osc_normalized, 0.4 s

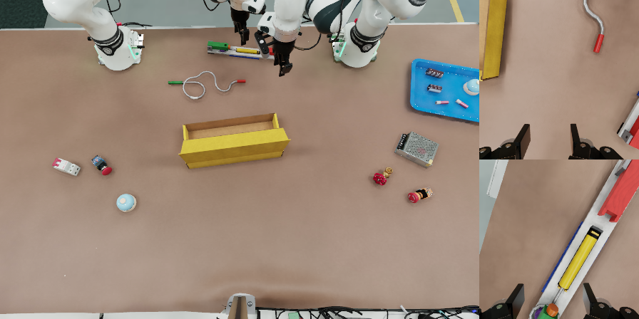R -53 15 74, -1 -1 -100, 93 37 -1, 71. L 176 163 154, 0 1 -100, -95 -31 -1, 50. Camera 875 20 1044, -35 -1 -94, 0 100 -1

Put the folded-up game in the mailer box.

[0.100, 0.116, 0.033, 0.035, -0.016, -0.564, -0.57, 0.478, 0.332, 0.159, 0.002, 0.001, 0.372, -0.10]
